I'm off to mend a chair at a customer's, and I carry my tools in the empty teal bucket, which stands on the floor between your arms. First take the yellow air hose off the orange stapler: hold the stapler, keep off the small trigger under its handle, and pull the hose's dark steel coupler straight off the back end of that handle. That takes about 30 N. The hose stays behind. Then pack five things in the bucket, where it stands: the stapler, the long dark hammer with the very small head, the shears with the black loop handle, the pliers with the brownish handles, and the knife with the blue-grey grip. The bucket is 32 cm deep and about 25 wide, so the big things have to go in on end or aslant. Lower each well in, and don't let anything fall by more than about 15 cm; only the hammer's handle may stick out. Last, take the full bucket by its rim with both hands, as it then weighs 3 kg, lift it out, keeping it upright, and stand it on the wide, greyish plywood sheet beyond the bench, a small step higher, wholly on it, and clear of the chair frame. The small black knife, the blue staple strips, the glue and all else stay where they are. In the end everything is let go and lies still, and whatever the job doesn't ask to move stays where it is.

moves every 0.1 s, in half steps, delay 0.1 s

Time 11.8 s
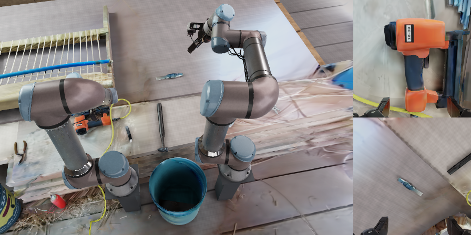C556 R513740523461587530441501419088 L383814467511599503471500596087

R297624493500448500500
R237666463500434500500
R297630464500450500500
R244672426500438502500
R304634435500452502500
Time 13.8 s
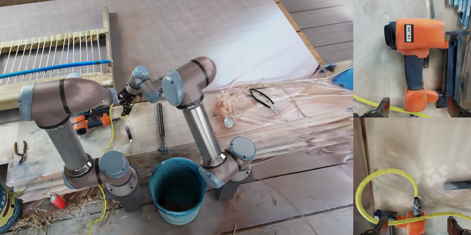C556 R414815476452587485529500404088 L383813467511599503471500596087

R497504497
hold
hold
hold
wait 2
R498510500500502500460 L496512499500500500478
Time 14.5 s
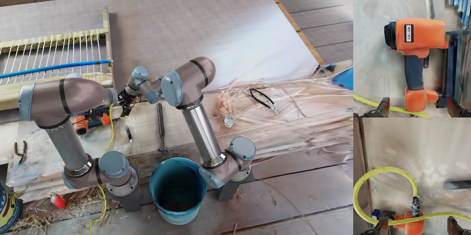C556 R413816475452587485530500405088 L383813467511599503471500596087

R494520499500502500460 L495524497500500500478
R490532498500502500460 L493534494500500500478
R487538495 L492544490
R486542497500500500466 L492548490500498500490
R485544496500500500482 L492548490
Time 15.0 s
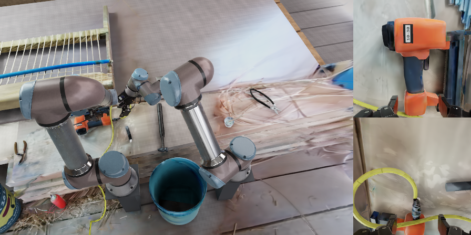C556 R412820475452586485529500404049 L382817467511599504471500596065

R486544497 L492548490
R486542497 L492546490
R491532496 L494534490
R491526496 L496532493
R491522496 L497530495
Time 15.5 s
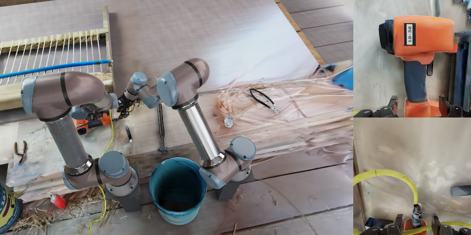C556 R410825474452586485529500404046 L381823466511599504471499596065

R490522498 L499530496
R490520498 L499530496
R490520498 L499530496
R490518498 L499528496
R491516496 L499526496
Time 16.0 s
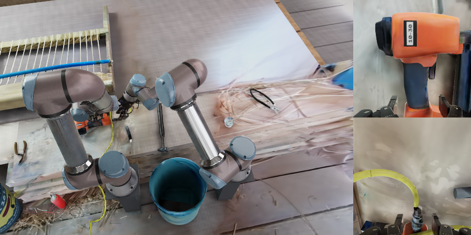C556 R409828474452586485529500404046 L381827466511599504471499596065

R493514496 L499522498
R493512496 L499520498
R494512499 L499518498
R494510499 L501516496
R496508499 L501514496
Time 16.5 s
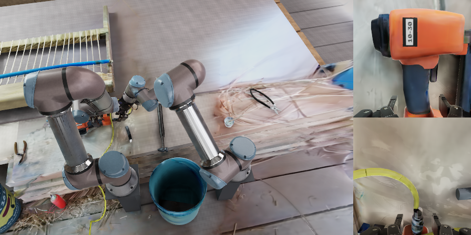C556 R408830474452586485529500404046 L381830466511599504471499596065

R496508499 L501512496
R496508499 L501512496
R496508499 L501512496
R496508499 L500512498
R496508499 L500510498
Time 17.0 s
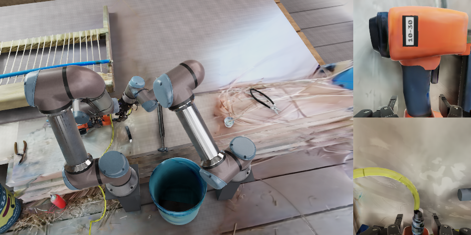C556 R407832473452586485529500404046 L381832466511599504471499596065

R496508499 L500510498
R497508497 L500510498
R497508497 L500510498
R497506497 L500510498
R496506499 L500510498
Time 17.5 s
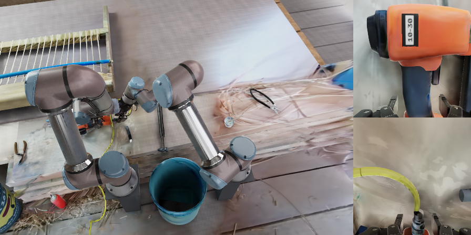C556 R406833473452586485529500404046 L381833466511599504471499596065

R496506499 L501510496
R496508499 L501510496
R496508499 L501510496
R498506500 L501508496
R498504500500500500460 L500506498498500500460
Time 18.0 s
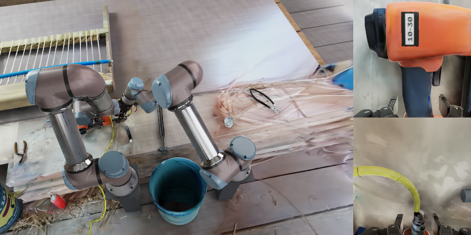C556 R406834473452586485529500404046 L381835466511599504471499596065

R500502500500500500460 L500504498498500500460
R500502500500500500460 L500502498498500500460
hold
R500500500500500500462 L500500498500500500460
R500500500500500500477 L500500498500500500460
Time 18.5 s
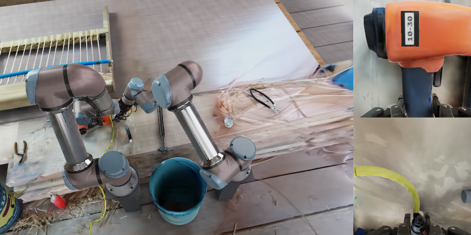C556 R406834473452586485530500404021 L381835466511599503471500596044

R500500500500500500479 L500500498500500500460
R500500500500500500479 L500500498500500500460
R500500500500500500479
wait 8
R504500501
R508500502
R514500503
R519500507
R525498508
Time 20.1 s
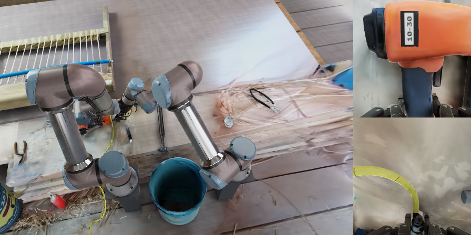C556 R406834473452586485530500404021 L381835466511599503471500596044

R525498508
R525498508
R523498508
R521498507
R519496507
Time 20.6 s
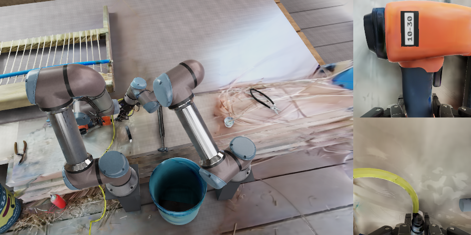C556 R409834474452586485530500404021 L381835466511599503471500596044

R517496504
R515496504
R514496503
R511496505
R509496504
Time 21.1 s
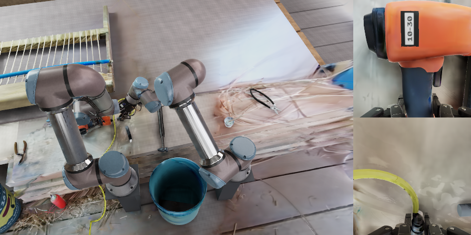C556 R412834475452586485530500404021 L381835466511599503471500596044

R509496504
R509496504
R509496504
R510496502
R510496502
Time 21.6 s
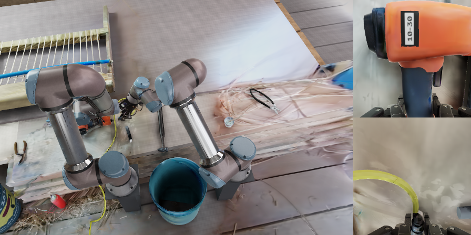C556 R413834475452586485530500404021 L381835466511599503471500596044

R510496502
R509496504
R509496504
R507498504
R507498504
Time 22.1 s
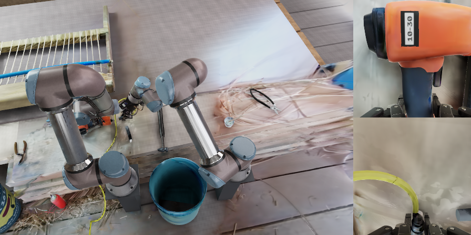C556 R414834475452586485530500404021 L381835466511599503471500596044

R506498501
R504496501
R504496501
R502496500
R501496502
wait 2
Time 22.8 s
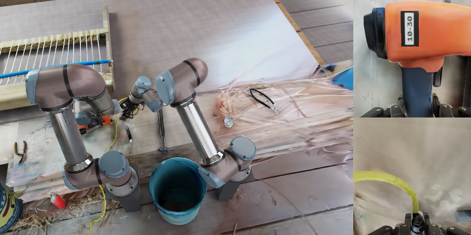C556 R415834476452586485530500404021 L381835466511599503471500596044

hold
hold
hold
R500502498500500500524
R500502500500500500524
R500500500500500500524
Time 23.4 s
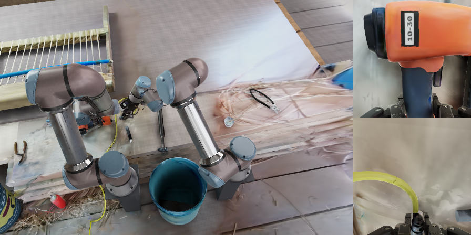C556 R415834476452586485530500404021 L381835466511599503471500596044

R500500500500500500524
R500500500500500500522
R500500500500500500507
hold
hold
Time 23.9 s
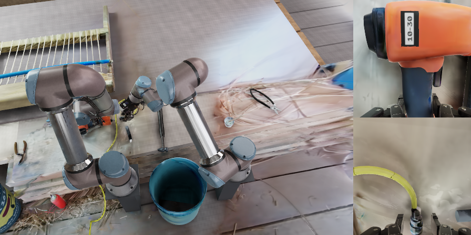C556 R415834476452586485530500404044 L381835466511599503471500596044

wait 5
R506490501
R512480503
R517470504
R521462505
R523460506
R519456505500500500524
R515454504500500500524
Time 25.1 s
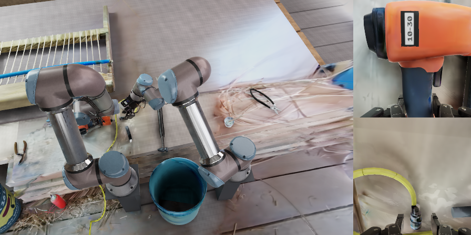C556 R418829477452586485530500404044 L381835466511599503471500596044

R512452503500500500524
R510452502500500500524
R510450502500500500516
R510450502
R508450502
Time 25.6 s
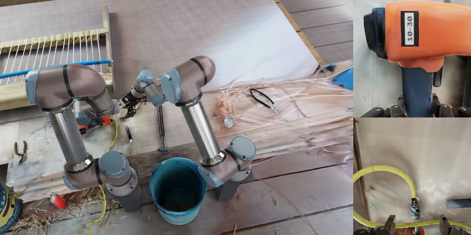C556 R419823477452586485530500404068 L381835466511599503471500596044

R508450502
R506462501
R504474501
R504484499
R502492499
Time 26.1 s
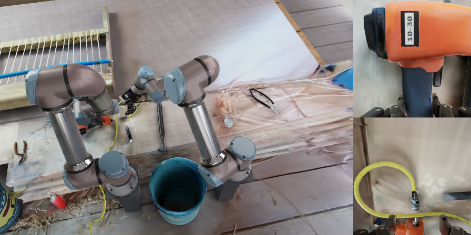C556 R420816478452586485530500404068 L381835466511599503471500596044

R502496499
hold
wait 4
R502502507500502498500
R516498525499508498500
R538494551497518495500
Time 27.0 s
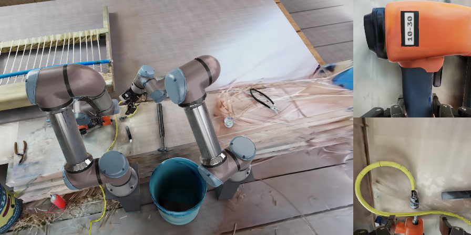C556 R421815478452586485529500404068 L381835466511599503471500596044

R569488586493530494500
R603478622492544492500
R640470654490556491500
R679466678487568488500
R649472644490556491500
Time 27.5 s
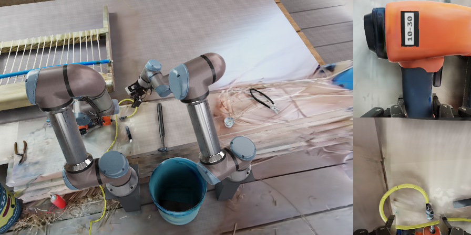C556 R435813494453588492509496401068 L381835466511599503471500596044

R681468654488566491500
R716462663486576490500
R681470631488562491500
R725464643484576490500
R672472602487556493500
